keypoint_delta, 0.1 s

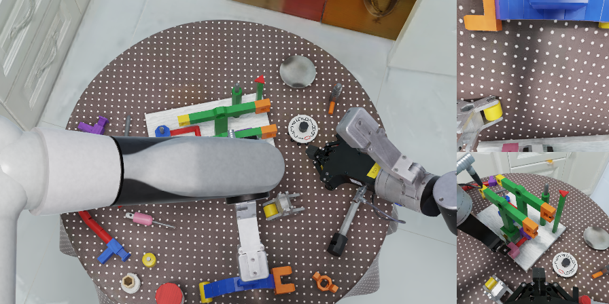R 136 956 321, -67 56 48, 58 -1 82, 0. L 4 1038 305, -6 97 24, -98 -1 -19, 26. Camera 1075, 0 95 32, 100 0 0

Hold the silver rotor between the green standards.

R526464439517498528522498523 L501472494500501495508499500
